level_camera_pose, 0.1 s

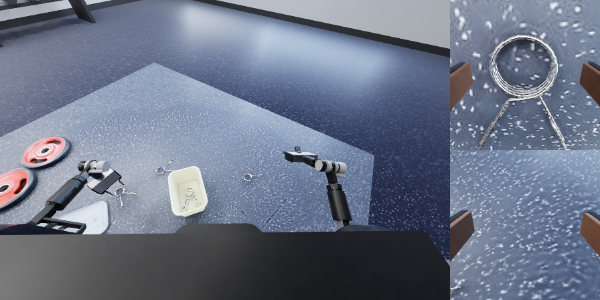R 447 795 560, -3 69 72, 100 2 2, 74. L -675 978 378, 0 100 0, 54 0 84, 74. Base. Camera 1028, 3 81 58, 100 -3 0
R612699390497569572600502502074 L331745344500600500554500584074 B500500500

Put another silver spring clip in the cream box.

hold
